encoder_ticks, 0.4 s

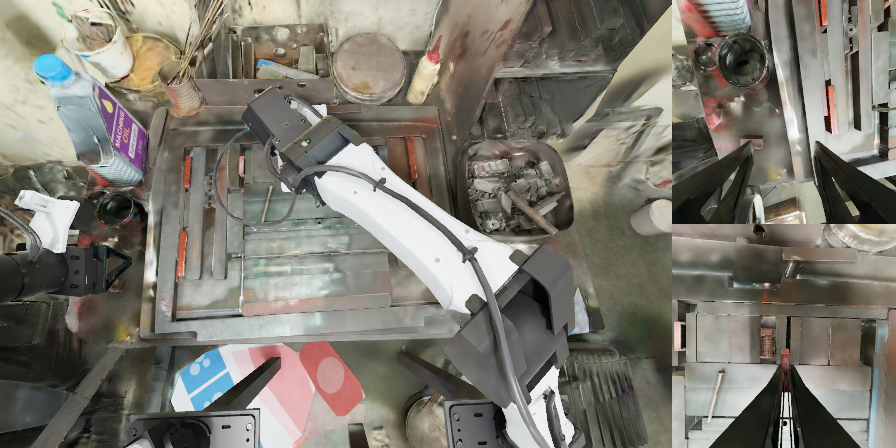R joints 40 136 119 -53 16 33, 444 51 66, 42 0 -91, 6 -100 3, 8. L joints 33 91 63 -52 16 37, 285 388 89, 29 -14 -95, -13 -99 11, 64. Camera 194 29 605, 26 -2 -97, -4 -100 1
2499,3598,3403,1440,2229,2424,8,2419,3084,2760,1461,2227,2474,64

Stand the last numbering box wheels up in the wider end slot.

2496,3624,3425,1444,2260,2428,0,2450,3230,2844,1403,2056,2567,64
